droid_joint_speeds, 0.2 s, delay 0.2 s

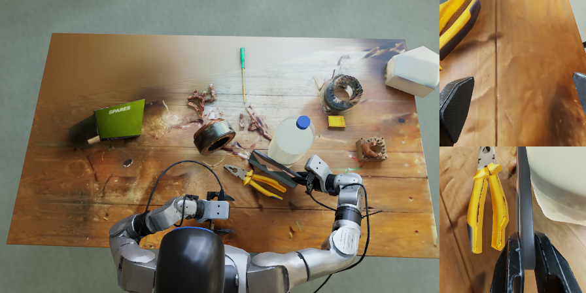R joints -30 -70 40 39 53 -4 77, 265 -258 62, 25 74 -62, 84 -48 -24, 8. L joints -30 33 -46 -45 -17 62 -39, 147 -63 60, -5 -80 -60, -100 6 1, 82. Camera 66 -45 1017, 29 2 -96, 3 -100 -1

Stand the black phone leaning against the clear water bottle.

[-0.02, 0.01, 0.00, 0.02, -0.02, -0.01, 0.05, 0.56, 0.00, 0.00, 0.00, 0.00, 0.00, 0.00, 0.00, 0.00]
